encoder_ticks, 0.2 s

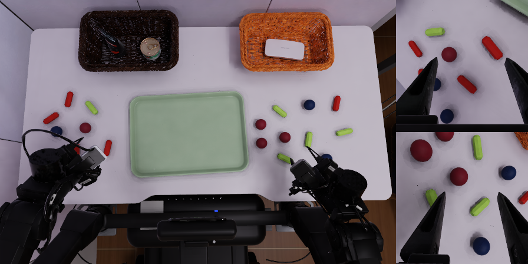R joints 2 50 -26 17 11 -47, 187 -296 124, 77 21 -60, 56 -68 48, 54. L joints -10 63 -45 32 -2 48, 210 290 143, 61 -15 -78, -71 -53 -46, 71. Camera 145 -2 874, 15 -1 -99, -2 -100 0
2068,2614,1750,2236,2178,1511,54,1939,2759,1537,2409,2025,2593,71

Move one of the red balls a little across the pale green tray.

2067,2828,1683,2258,2371,1358,54,1874,3006,1403,2489,1981,2724,70
